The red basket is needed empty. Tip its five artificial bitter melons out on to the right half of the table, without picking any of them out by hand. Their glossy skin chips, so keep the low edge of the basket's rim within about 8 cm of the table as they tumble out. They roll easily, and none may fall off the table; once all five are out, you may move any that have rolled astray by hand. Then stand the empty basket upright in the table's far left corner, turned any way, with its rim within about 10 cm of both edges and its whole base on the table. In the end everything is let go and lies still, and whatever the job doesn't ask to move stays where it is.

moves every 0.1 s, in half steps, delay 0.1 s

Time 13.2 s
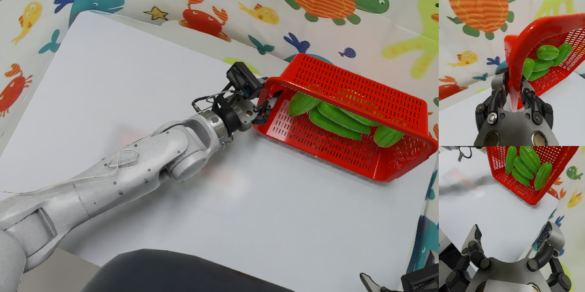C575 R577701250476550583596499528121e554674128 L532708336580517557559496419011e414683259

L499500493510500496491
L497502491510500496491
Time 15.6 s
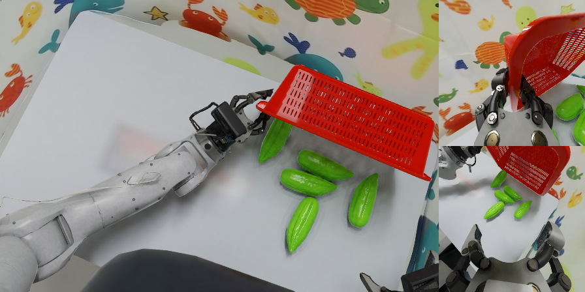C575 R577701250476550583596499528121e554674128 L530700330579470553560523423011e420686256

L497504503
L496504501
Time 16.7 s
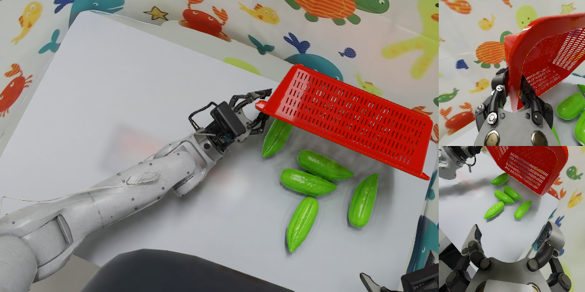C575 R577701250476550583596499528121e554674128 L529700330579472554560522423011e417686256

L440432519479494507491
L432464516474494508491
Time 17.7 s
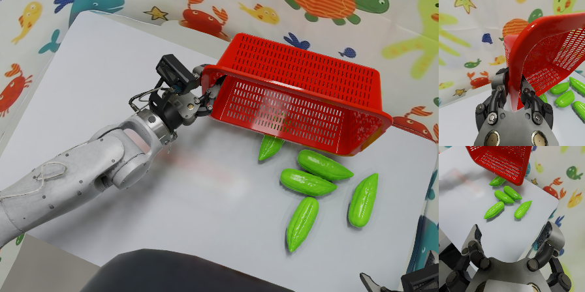C575 R577701250476550583596499528121e554674128 L501691337573511568568499427011e388676252

L438508510473492507491
L447506512480492505491
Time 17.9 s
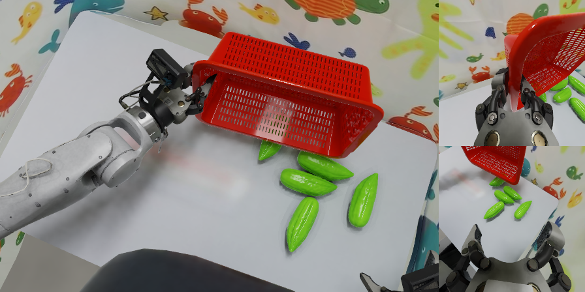C575 R577701250476550583596499528121e554674128 L495692338571519568570494429011e384673251

L449506510482492504491e476484487
L438516507473490507491
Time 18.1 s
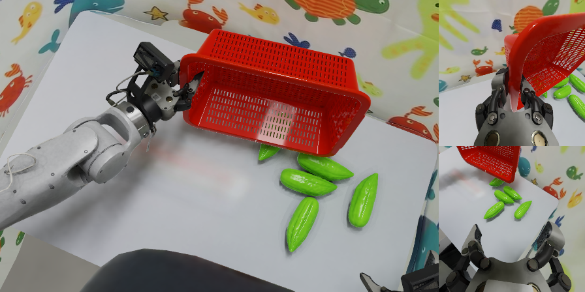C575 R577701250476550583596499528121e554674128 L491692339569523568572492431011e381671251

L446510510480490505491
L447498509480490505491
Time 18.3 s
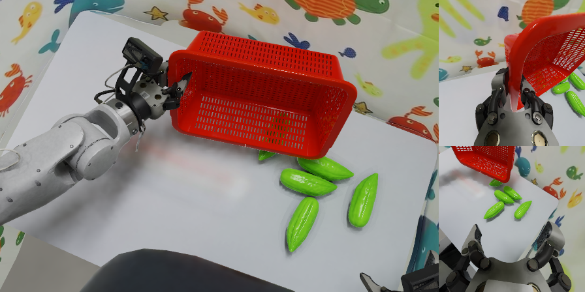C575 R577701250476550583596499528121e554674128 L483695340565533568575486435011e378669249

L436498506472488505491
L449494507482492504491
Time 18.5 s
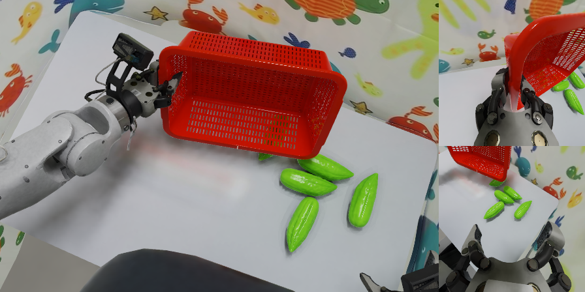C575 R577701250476550583596499528121e554674128 L478696340562541567578481440011e376666249

L449496502482490501491
L436502494472486502491
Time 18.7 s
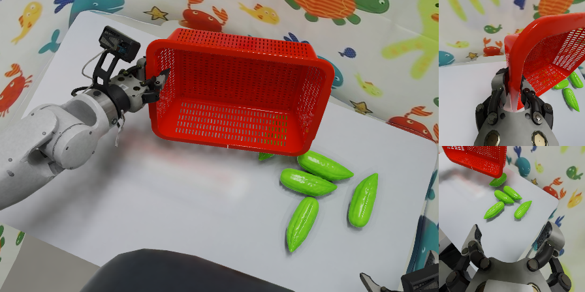C575 R577701250476550583596499528121e554674128 L473695340559546566580478444011e373663249

L449498499482488504491
L452500493484488501491e488490481
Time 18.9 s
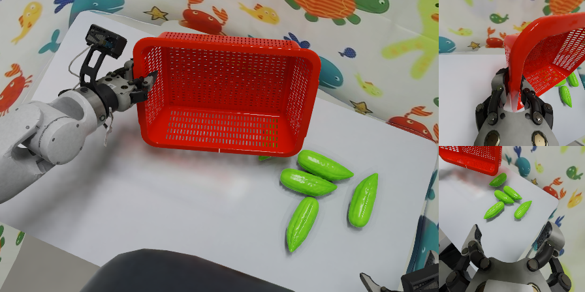C575 R577701250476550583596499528121e554674128 L466696340555553564583473451011e370660248

L441510485475484499491e484490474
L452508491482486501491
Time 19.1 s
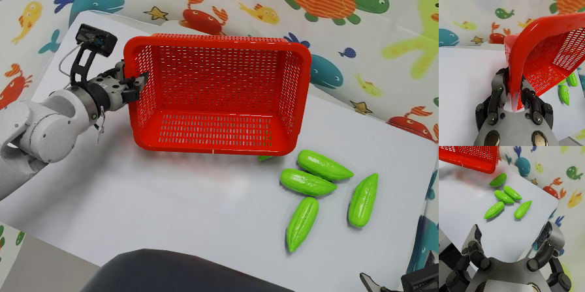C575 R577701250476550583596499528121e554674128 L461696339552558562585470457011e369659246

L452506488483486500491
L442514478476482498491
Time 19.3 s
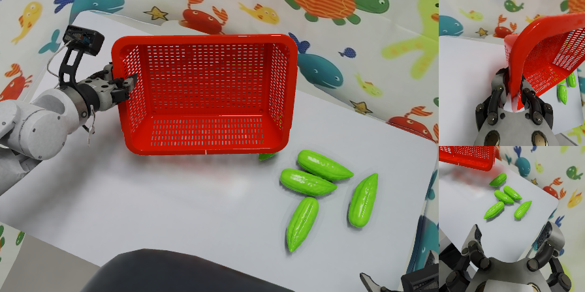C575 R577701250476550583596499528121e554674128 L456697337549562561587468463011e367657244

L452512485483486500491
L455514482482486498491
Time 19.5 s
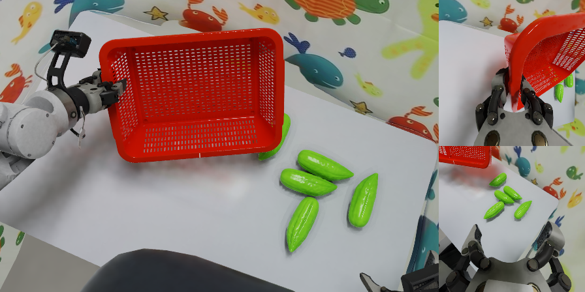C575 R577701250476550583596499528121e554674128 L450699335545567559589464472011e366656241

L445520475476480495491
L455514482483484497491
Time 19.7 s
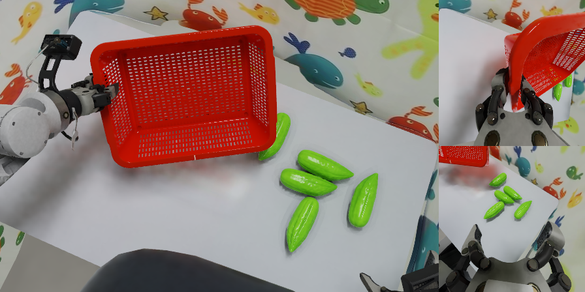C575 R577701250476550583596499528121e554674128 L446700333543571556590462480011e365655239

L457518481483484497491
L447524473477480494491
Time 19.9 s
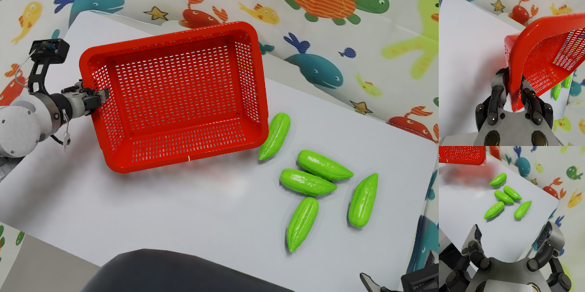C575 R577701250476550583596499528121e554674128 L441702331540574554591460487011e364655236

L458520479482484495491
L457522481483482494491
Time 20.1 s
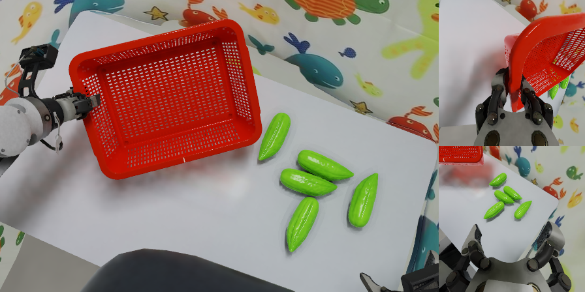C575 R577701250476550583596499528121e554674128 L436704328538577551591458496011e364656233

L448528475479476492491e507520458
L458524479485482495491
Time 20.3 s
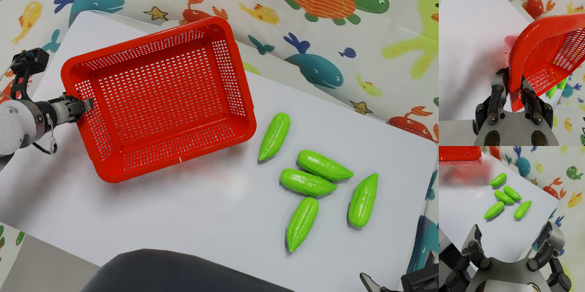C575 R577701250476550583596499528121e554674128 L432707326536580548590456505011e364656230

L459524484485482493491
L448532478479476490491
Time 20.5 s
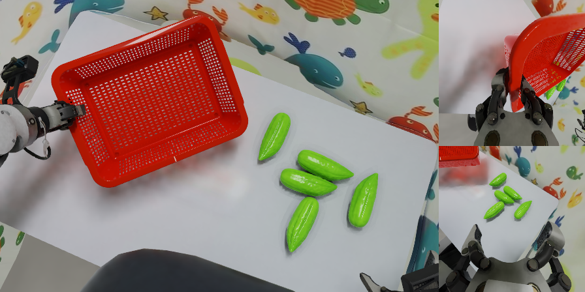C575 R577701250476550583596499528121e554674128 L428709324535582546588455514011e365658227

L461526485485482493491
L465524484486480491491
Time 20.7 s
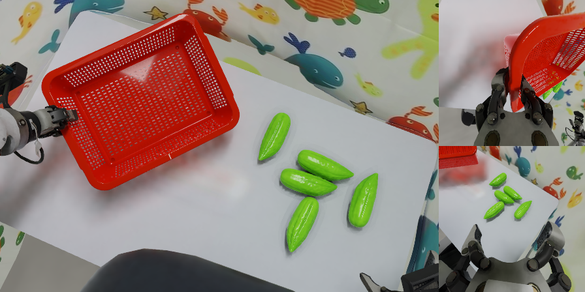C575 R577701250476550583596499528121e554674128 L423712322534584543585454524011e365659224

L457534478482474487491
L447546473480468485491
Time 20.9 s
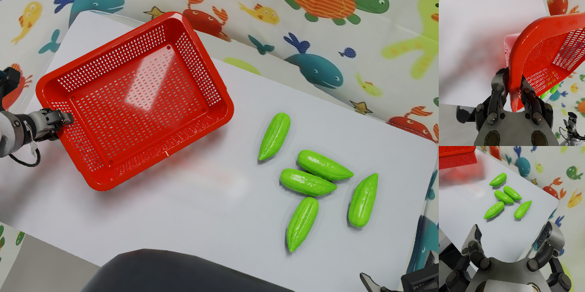C575 R577701250476550583596499528121e554674128 L420714320534585541582452532011e366660221

L450546474480468485491
L455548474482468484491
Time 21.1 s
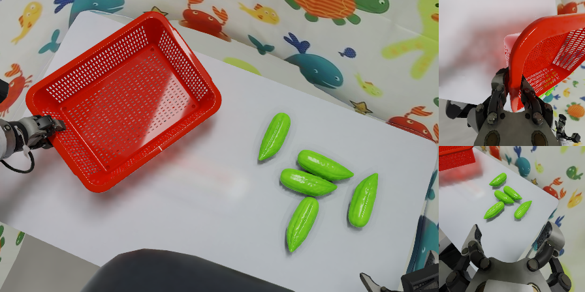C575 R577701250476550583596499528121e554674128 L414719317533586539575451545011e368662217

L461546477483470486491
L475532483489480488491
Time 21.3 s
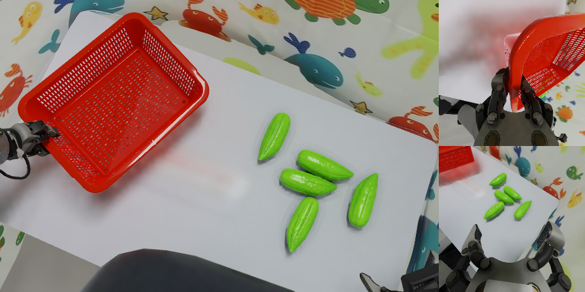C575 R577701250476550583596499528121e554674128 L410724314534587537567450556011e370665214

L485528490495486491491
L489530491495486491491
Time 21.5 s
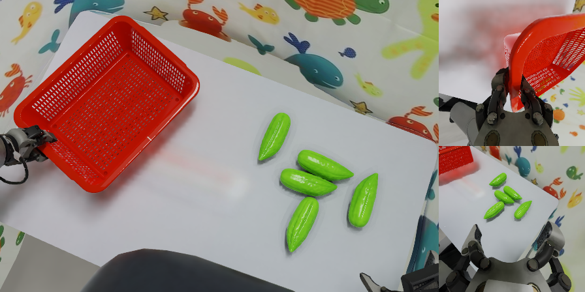C575 R577701250476550583596499528121e554674128 L408727313534587536561450561011e371666212

L490530490493486493491
L496522493496490493491
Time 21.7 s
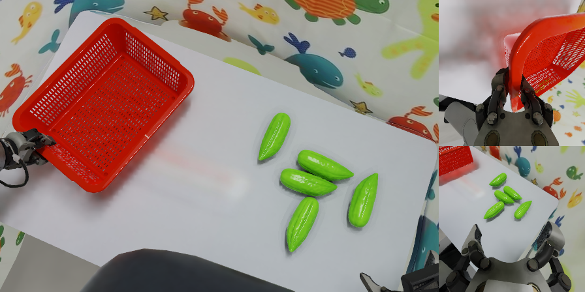C575 R577701250476550583596499528121e554674128 L407730311534587536557450565011e373667211

L497514497499494496491
L499512499500496497491
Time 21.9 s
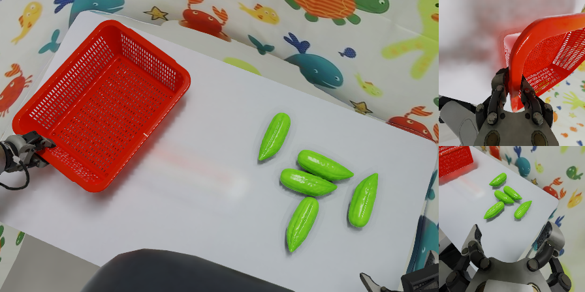C575 R577701250476550583596499528121e554674128 L406732311535587536554450568011e374668210

L501512499500496497491
L501516499
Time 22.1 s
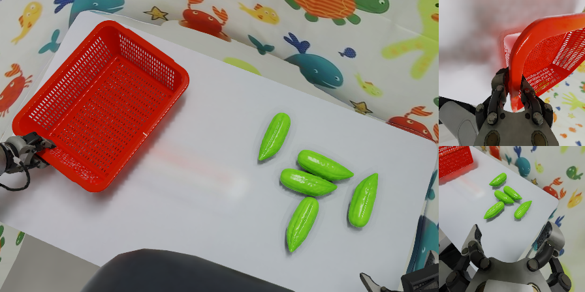C575 R577701250476550583596499528121e554674128 L406733310535587536553450569011e374669209

L503516500499498499491
L503514500499496499491
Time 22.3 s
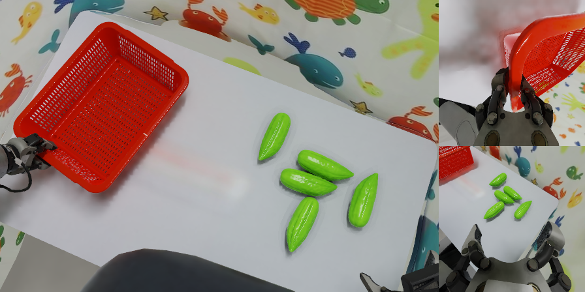C575 R577701250476550583596499528121e554674128 L406735310535587536552450569011e375670209

L503510500
L500506500
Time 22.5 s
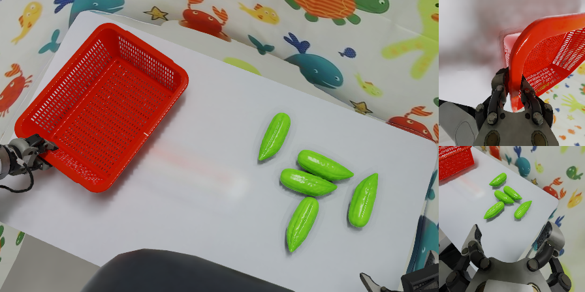C575 R577701250476550583596499528121e554674128 L406736310534587536551450570011e376670209

hold
hold
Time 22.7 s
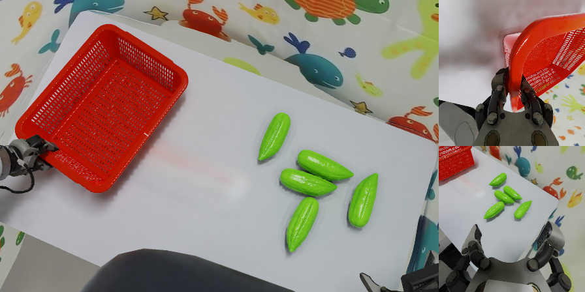C575 R577701250476550583596499528121e554674128 L406737310534587536551451570011e376670209

hold
hold
hold
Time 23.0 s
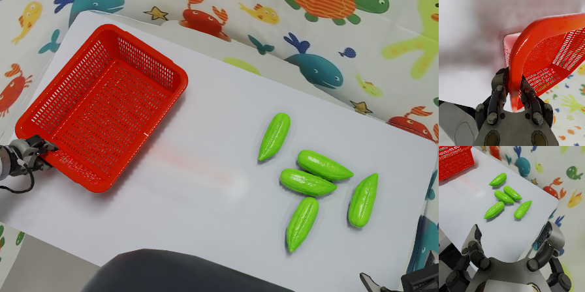C575 R577701250476550583596499528121e554674128 L406737310534587536551450570011e376670209

hold
L501498501500500497539
L500498500500500497539
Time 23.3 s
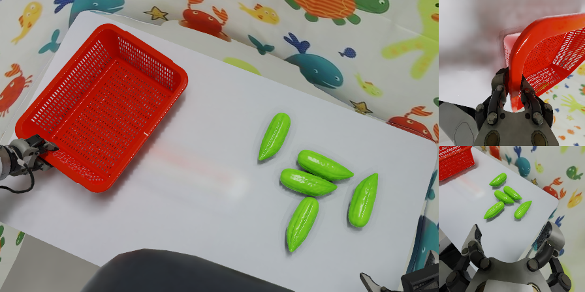C575 R577701250476550583596499528121e554674128 L406737310535586536551450570015e376671209

L499500499500500500530
L500504497499500501510
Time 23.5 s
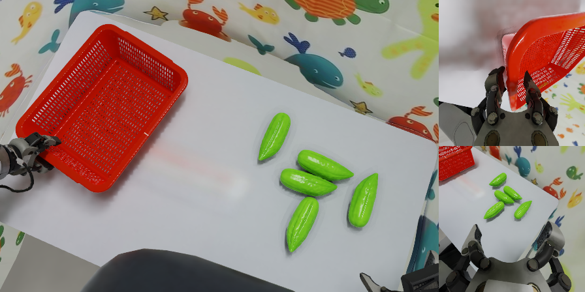C575 R577701250476550583596499528121e554674128 L406736311536586537551449570043e376671209

L500504497
L500502497
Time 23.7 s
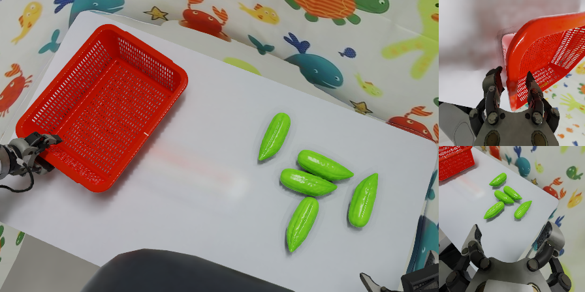C575 R577701250476550583596499528121e554674128 L406736311536586537551449570048e376671209

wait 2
L485470484
L471436470
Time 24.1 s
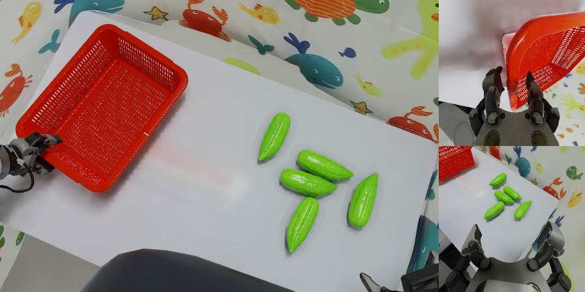C575 R577701250476550583596499528121e554674128 L406735310536586536550449570048e376670208

L461414462
L457406458
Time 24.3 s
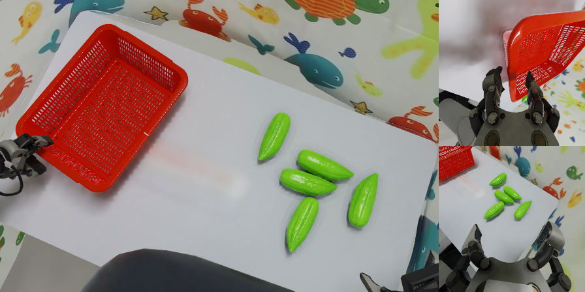C575 R577701250476550583596499528121e554674128 L403728307536586536550449570048e374667205

L472444474
L487486490
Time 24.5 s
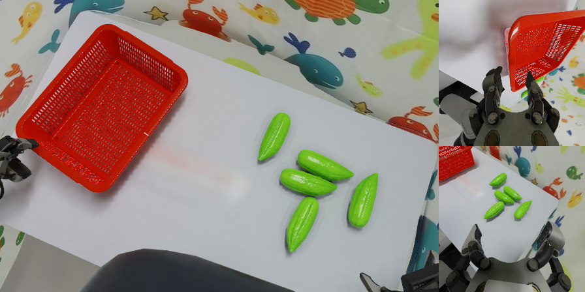C575 R577701250476550583596499528121e554674128 L400719303536586537550449570048e372663201

L499502496
hold
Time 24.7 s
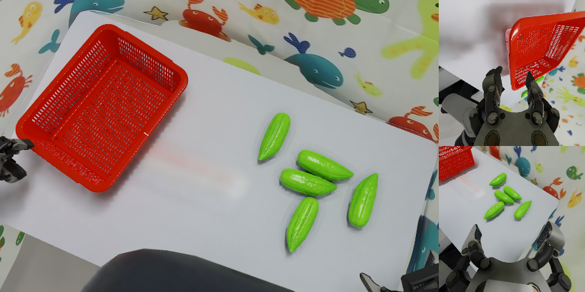C575 R577701250476550583596499528121e554674128 L399718303535586537551450570048e372662201

hold
hold
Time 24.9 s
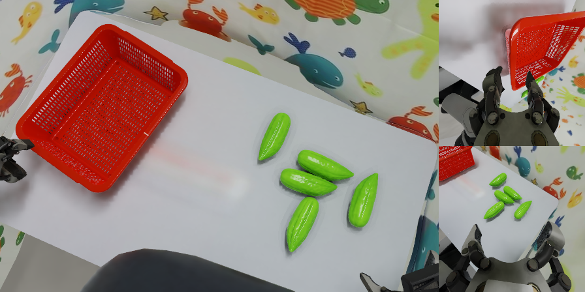C575 R577701250476550583596499528121e554674128 L399718303535586537551450570048e372662200

hold
hold
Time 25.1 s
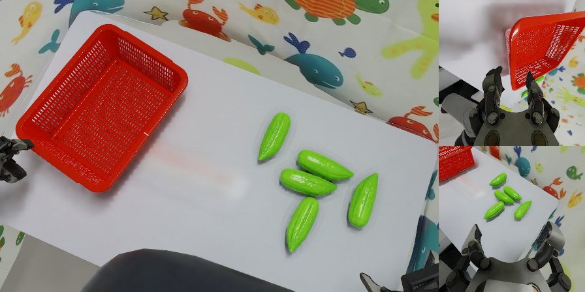C575 R577701250476550583596499528121e554674128 L399718303535586537551450570048e372662200

hold
hold
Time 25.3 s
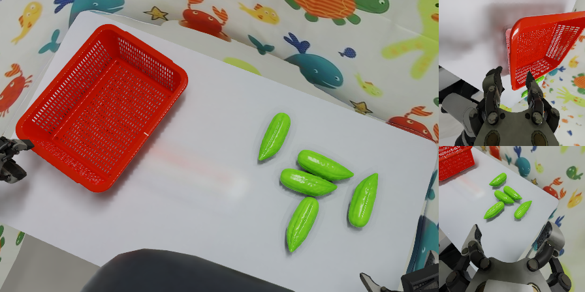C575 R577701250476550583596499528121e554674128 L399718303535586536551450570048e372662200

hold
hold
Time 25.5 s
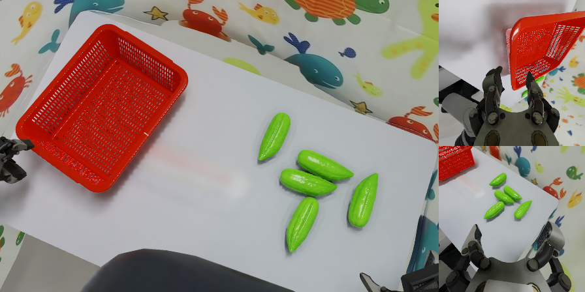C575 R577701250476550583596499528121e554674128 L399718303535586536551450570048e372661200

hold
hold
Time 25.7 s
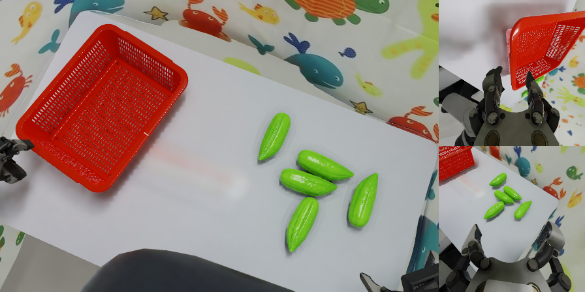C575 R577701250476550583596499528121e554674128 L399718303535586536551450570048e371661200

hold
hold
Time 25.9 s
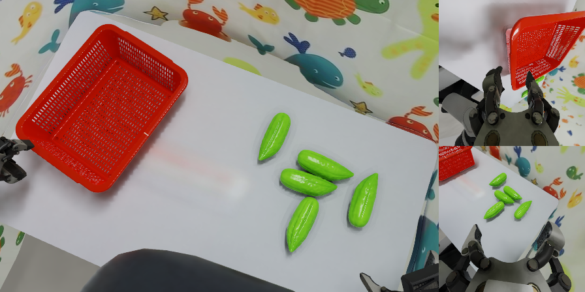C575 R577701250476550583596499528121e554674128 L399718303535586536551450570048e371661200

done
